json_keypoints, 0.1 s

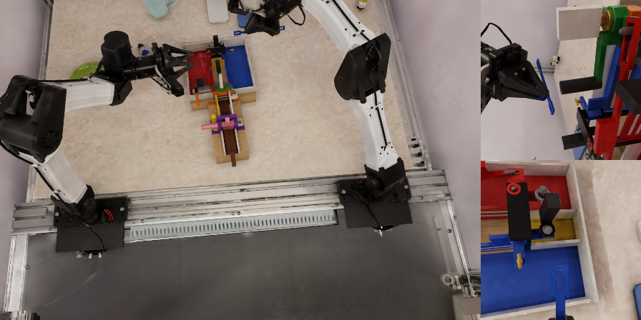R 467 -81 136, 7 63 -78, 100 -3 7, 7. L 374 93 145, 23 -96 -18, -21 13 -97, 37. Camera -143 -11 912, 28 -2 -96, -8 -100 0
{"right": {"points": [458.5, -156.0, 228.6, 454.1, -80.2, 134.7, 480.6, -81.1, 136.5]}, "left": {"points": [346.6, 207.9, 166.7, 367.8, 97.0, 116.9, 380.2, 89.3, 172.5]}}

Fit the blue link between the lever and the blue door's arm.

{"right": {"points": [450.8, -144.9, 216.9, 436.9, -64.7, 128.2, 456.8, -63.2, 128.7]}, "left": {"points": [346.6, 207.8, 166.8, 367.7, 97.0, 116.7, 380.2, 89.2, 172.4]}}
